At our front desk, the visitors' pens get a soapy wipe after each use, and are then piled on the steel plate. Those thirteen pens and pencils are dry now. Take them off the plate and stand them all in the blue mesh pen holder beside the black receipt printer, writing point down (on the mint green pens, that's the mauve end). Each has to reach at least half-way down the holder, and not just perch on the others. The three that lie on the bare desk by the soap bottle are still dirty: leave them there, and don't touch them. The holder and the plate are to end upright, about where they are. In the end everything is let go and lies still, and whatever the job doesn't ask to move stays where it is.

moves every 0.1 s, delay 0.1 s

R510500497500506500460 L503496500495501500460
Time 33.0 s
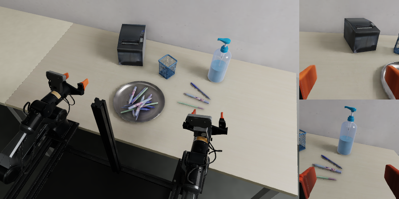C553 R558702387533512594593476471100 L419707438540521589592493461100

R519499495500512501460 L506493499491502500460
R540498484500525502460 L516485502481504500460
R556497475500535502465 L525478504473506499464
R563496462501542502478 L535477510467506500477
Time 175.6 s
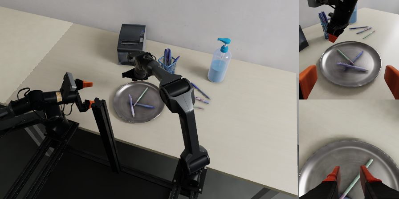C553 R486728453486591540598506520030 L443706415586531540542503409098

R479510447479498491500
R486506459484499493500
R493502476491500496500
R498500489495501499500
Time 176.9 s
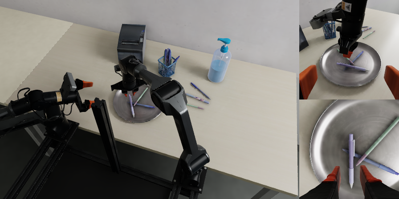C553 R476732433496599513597501523030 L443706415586531540542503409098

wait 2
R499511511499501499492
R497522522499501499492
R498520518
R500525513498501498500
R499528512
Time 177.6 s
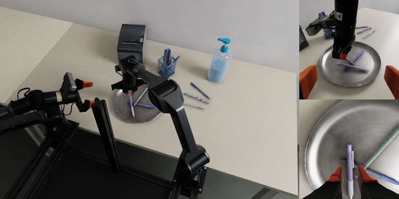C553 R476737437497599512598500521022 L443706415586531540542503409098

R499529509499500499500
R499529506
R498523505
R498519504
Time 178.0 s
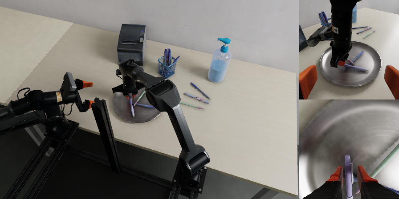C553 R476746439499600509598499520022 L443706415586531540542503409098

R499513502
R500508501
R501504500
R501503500
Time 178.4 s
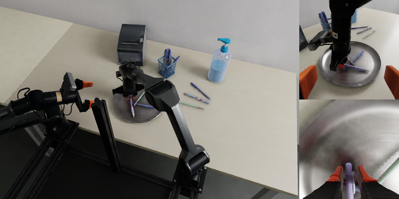C553 R476751440499600510598499520022 L443706415586531540542503409098

R501503500500499500478
R500503500500499500478
R500502499500499500492
R500502499500499500492
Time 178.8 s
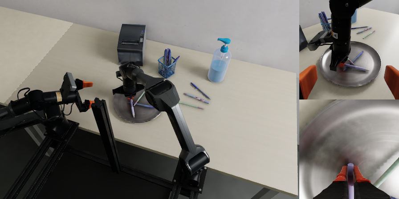C553 R476751440499600510598499520009 L443706415586531540542503409098

R500502500500499500492
R500493499
R500484499
R501473499501500501492
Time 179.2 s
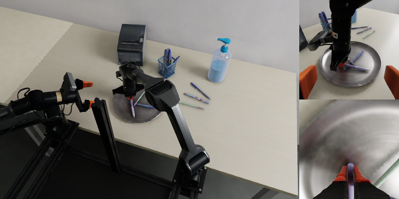C553 R476751440499600510598499521009 L443706415586531540542503409098

R500463499503500502492
R500453499505500503492
R500449497506500504492
R501464496504500502492
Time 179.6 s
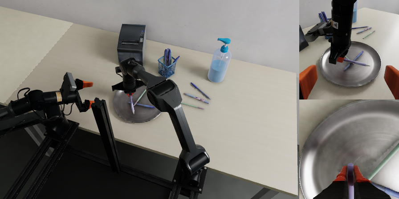C553 R475741441496599514598501521009 L443706415586531540542503409098

R501479496
R501491497
R502494496
R501494497
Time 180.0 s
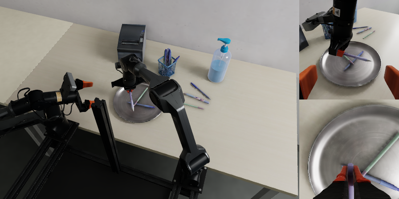C553 R475735440494599516598502521009 L443706415586531540542503409098

R501494497
R501494498
R500495499
R499497500
hold
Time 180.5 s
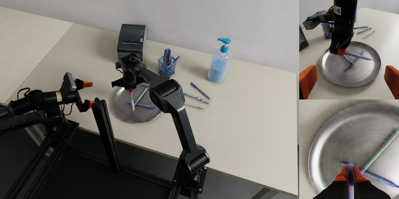C553 R476734440495599515598502521009 L443706415586531540542503409098

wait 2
R501496510503501502492
R502492519507501504492
R507479540515502508492
R512467559522503511492
R519455568527503512492
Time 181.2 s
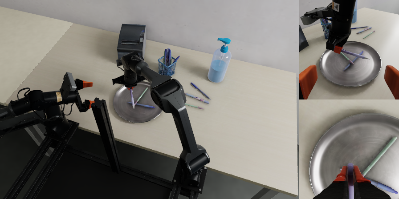C553 R477732445491597522598505519009 L443706415586531540542503409098

R523448570529502511492
R526443566530502509492
R529440563530502508492
R533439558530503507492
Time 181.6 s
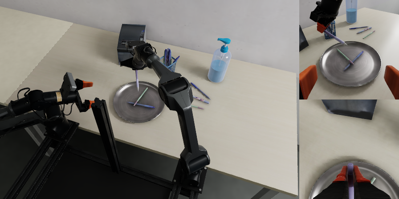C553 R484717466481585549598511517009 L443706415586531540542503409098

R537438555530504505492
R542438552532505504492
R546437549533505503492
R553444543534505501492
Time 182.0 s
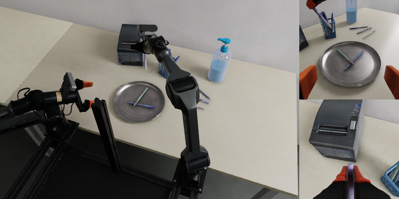C553 R496700484480564574598513516009 L443706415586531540542503409098

R558453537534506499492
R557474525532507498492
R553489516529507498492
R539499506522505499492
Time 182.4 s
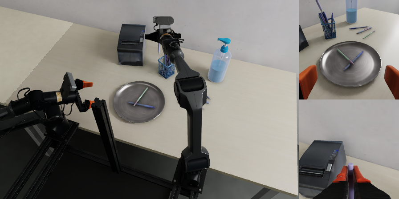C553 R514688495485535593599508513009 L443706415586531540542503409098

R527503500517504498492
R515498499511502499492
R508494500507501498492
R505492501504501500492
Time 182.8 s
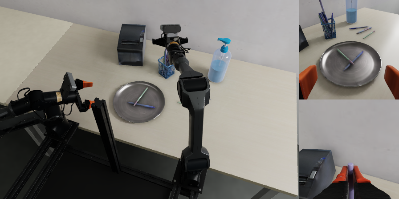C553 R521691496489521597599504510009 L443706415586531540542503409098

R505493501503501500492
R505494501503501500492
R505494501503501500492
R505495501
